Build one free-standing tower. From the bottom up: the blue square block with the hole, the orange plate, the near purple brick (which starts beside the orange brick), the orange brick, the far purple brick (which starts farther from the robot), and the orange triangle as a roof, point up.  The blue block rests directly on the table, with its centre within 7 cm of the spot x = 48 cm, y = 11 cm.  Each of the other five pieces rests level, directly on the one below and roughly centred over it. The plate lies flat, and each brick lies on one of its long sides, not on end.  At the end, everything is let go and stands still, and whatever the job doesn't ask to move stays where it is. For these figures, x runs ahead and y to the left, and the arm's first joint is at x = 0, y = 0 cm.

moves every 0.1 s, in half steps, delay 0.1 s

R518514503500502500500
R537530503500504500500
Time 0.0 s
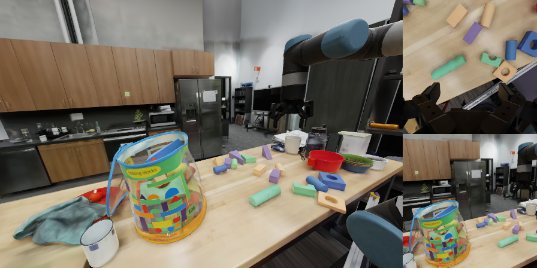C516 R585540372500600499600500492085

R580564508500514500500
R619596512500522500500
R653622514502532501500
R674638515502538501500
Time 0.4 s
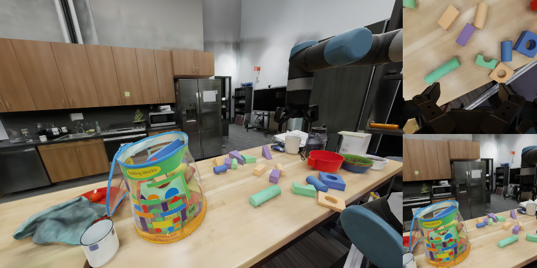C516 R593546374500600499599500487085

R684648515502544501500
R689654514500548500500
R691656513500550500500
R691658513500550500500
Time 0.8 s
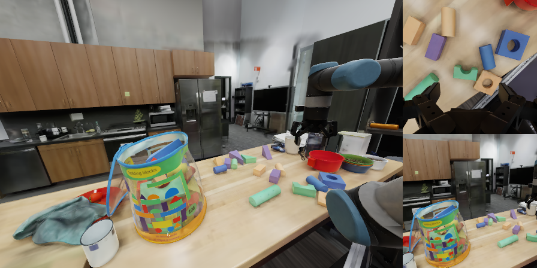C516 R615563376500600500595500470085

R682654510500544500500
R672650508500538500500
R636628506500528500500
R604608502500520500500
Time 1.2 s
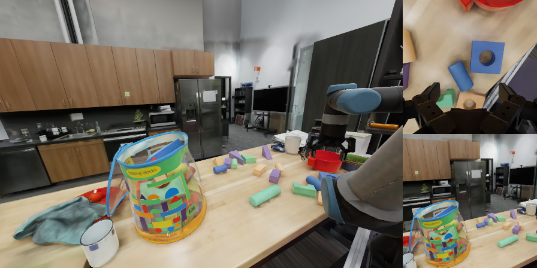C516 R637581379500600500588500453085

R566574499500512500500
R537548497499508502500
R518528496
R508516496
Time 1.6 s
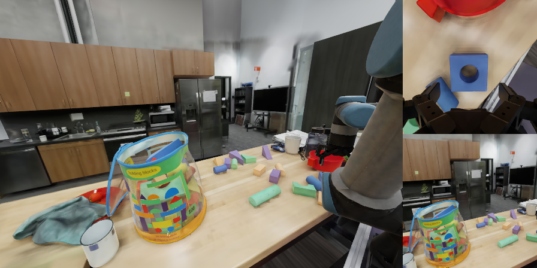C516 R647591379500600501585500447085

R503510497
R501508498
R499506497
R499504497
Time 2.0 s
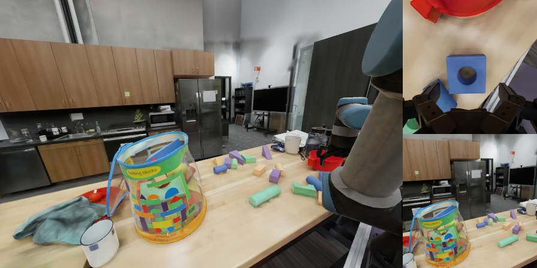C516 R648592379500600500584500446085

hold
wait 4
R497502503501498498500
R496504505
R495512509501496498500
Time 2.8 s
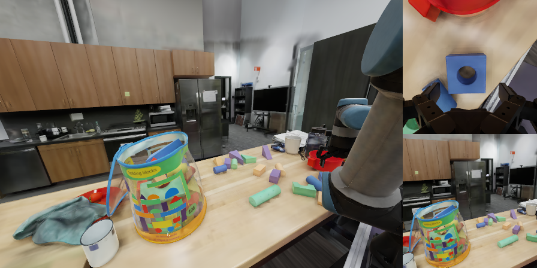C516 R648593379499600500584501446085

R494520511500494500500
R495544509
R496566505
R497582503
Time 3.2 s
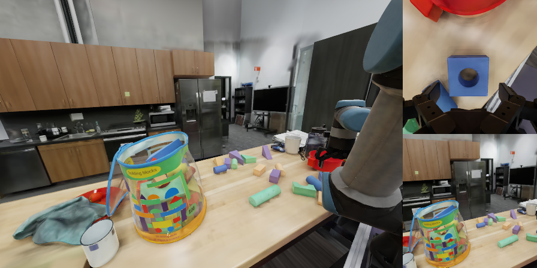C516 R647595380500600500585500448085

R497590501
R497578501
R497564501
R497546501
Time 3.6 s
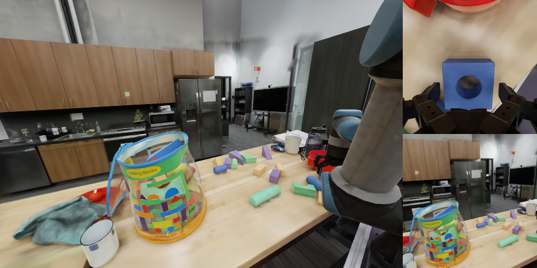C516 R647605380500600500585500448085

R497532501
R497518501500500500460
R497508501500500500460
R497498501500500500460
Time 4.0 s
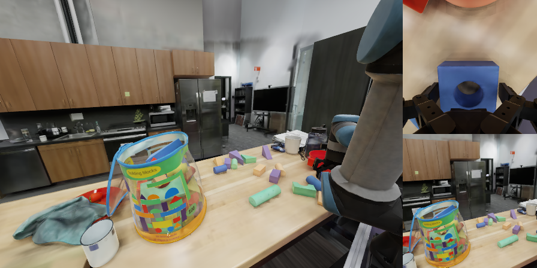C516 R647609380500600500586500448085

R497488501
R498488499500500500460
R499490502500500500460
R499492502501500498460
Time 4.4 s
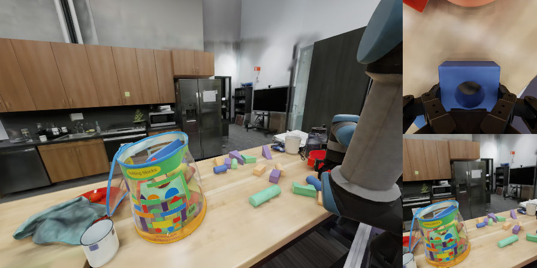C516 R647609380499600500585501448070

R501494503501500498460
R501496503
R501496503
R501496503
hold
R501480503
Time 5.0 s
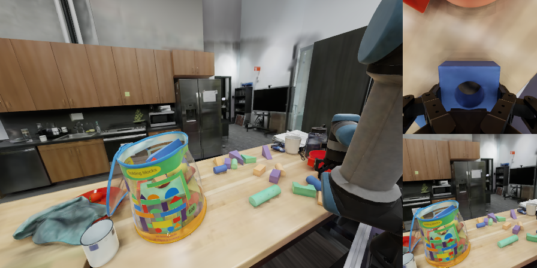C516 R647608380500600500585500448069

R499464502
R497434501
R496408500
R459404502499498502490
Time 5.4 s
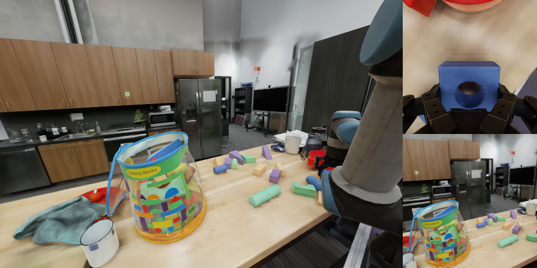C516 R647604380500600500585500448069

R424408504499494502490
R371432508499490502490
R329454511500486500490
R299476513500482500490
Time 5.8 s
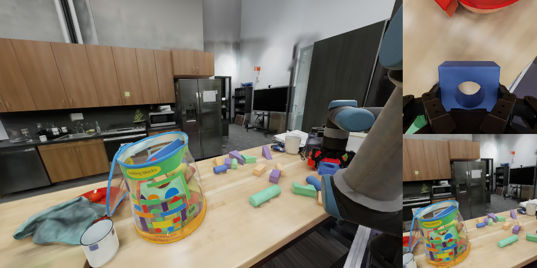C516 R639593381500600500587500450069

R282492513500480500490
R274502512500476500490
R269508513498474499490
R267510512498472499490
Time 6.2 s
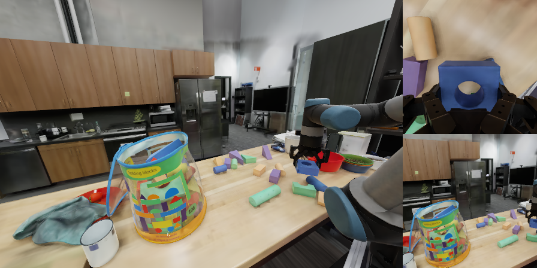C516 R614591383500600501590500457069

R267512514498472499490
R265514513500472500490
R265514513499474502490
R265520513499474502490
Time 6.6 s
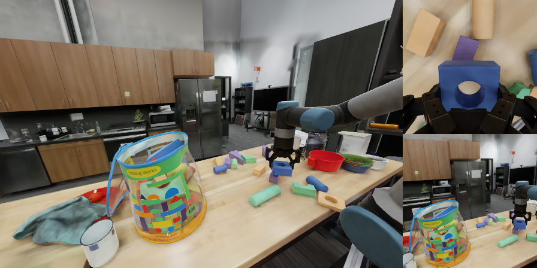C516 R586592385500600500595500468069

R267522514499476502490
R282538513498478499490
R300554511498482499490
R348564508498488499490
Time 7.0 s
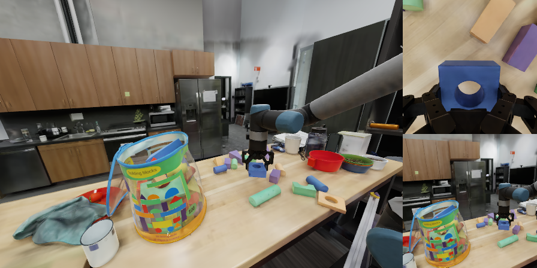C516 R559594387500600500598500478069

R392568505500492500490
R435554502
R466540500
R483524500
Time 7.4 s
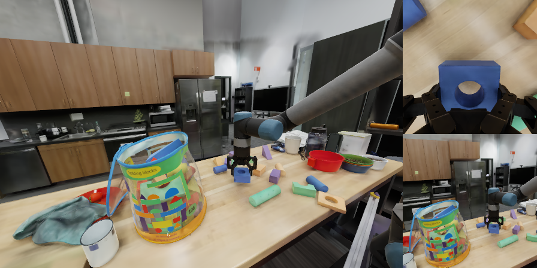C516 R544601388500600500598500482070

R494516500
R497510501
R500508500
R500506500
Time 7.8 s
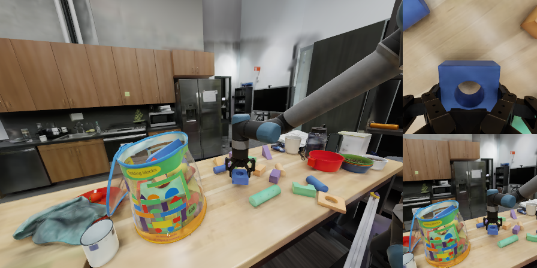C516 R542603388500600501598500482070

hold
hold
hold
hold
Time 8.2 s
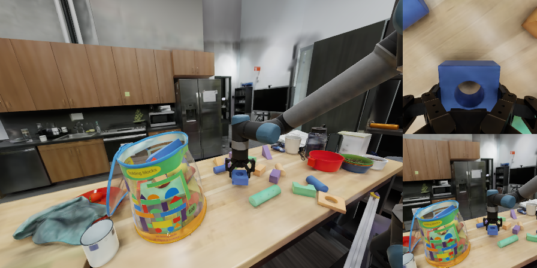C516 R542603388500600500598500482070

hold
R501508498
R501518498
R501526498
R501532498
R501528498
R501522498
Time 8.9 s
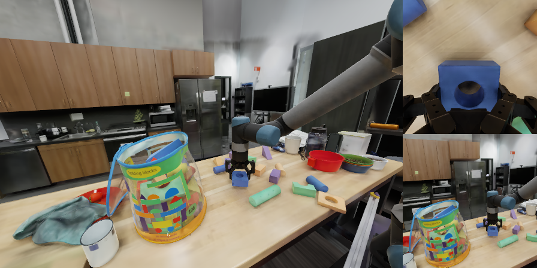C516 R542606388500600500598500482070

R501516498498500499516
R501512498498500499516
R501508498500500500516
R500504500500500500516
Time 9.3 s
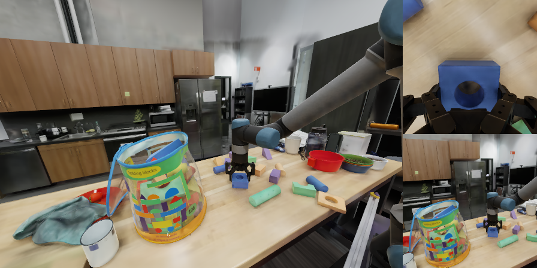C516 R542608388500600500598500482070

R500502500500500500516
hold
hold
hold
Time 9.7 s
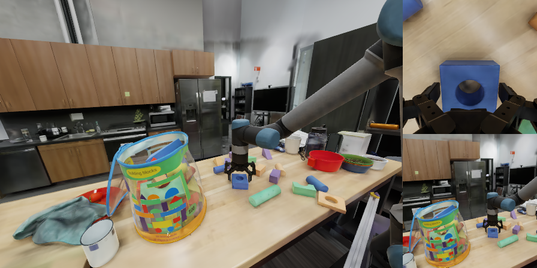C516 R542608388500600500598500482085

R501482498
R501462498
R506432496497500501500
R510404495
R553402477497486501500
R596406459497474501500
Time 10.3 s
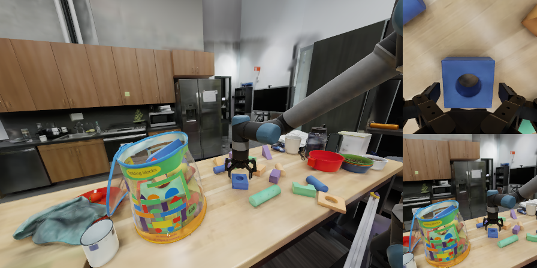C516 R543602387500600499598500483085

R644428438497456501500
R680450422497440501500
R702472410496426500500
R715486405496414500500
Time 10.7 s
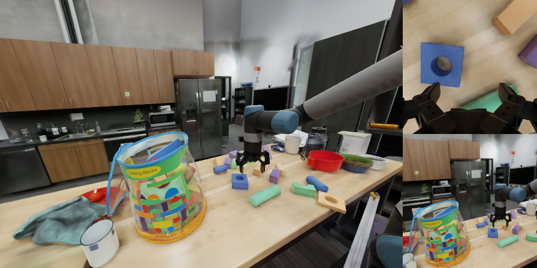C516 R558593381500600497600500499085

R718494400496408499500
R721498398496404499500
R722502397498404499500
R722504397498406499500
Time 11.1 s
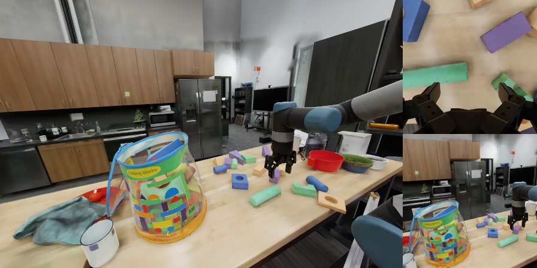C516 R584591370502600496594500535085

R712508399498418499500
R704514403498426499500
R669520418498444499500
R636528433500458500500
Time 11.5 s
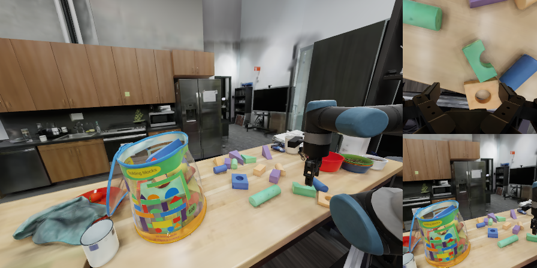C516 R609592359503600496576500565085

R592524453500472500500
R555518471500484500500
R530510483501492498500
R514506492
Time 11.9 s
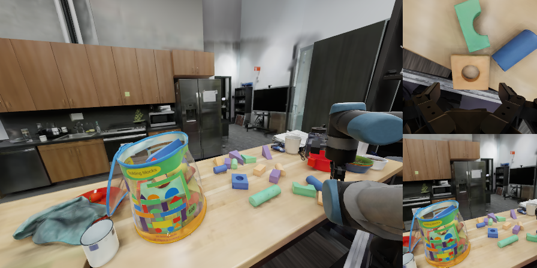C516 R622594353503600496567500575085

R506502496
R503502497
hold
hold
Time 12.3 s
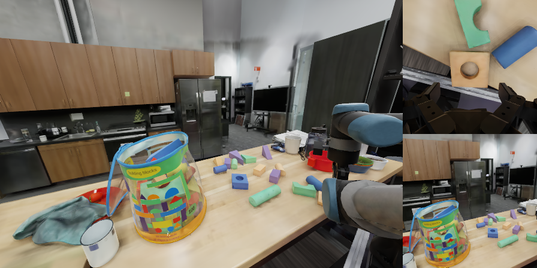C516 R623595352504600497566500575085

hold
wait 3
R500510500
R500522500499502502500
R500546500
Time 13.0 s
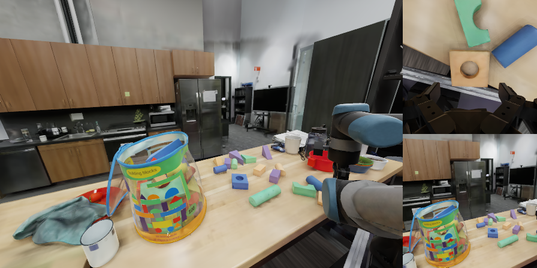C516 R623595352504600497566500575085

R500566500
R500582500
R500588500
R500578500
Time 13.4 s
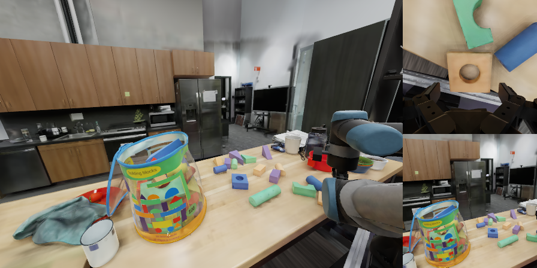C516 R623602351504600496566500575085

R500564500
R499546502
R499532502
R499518502500500500460
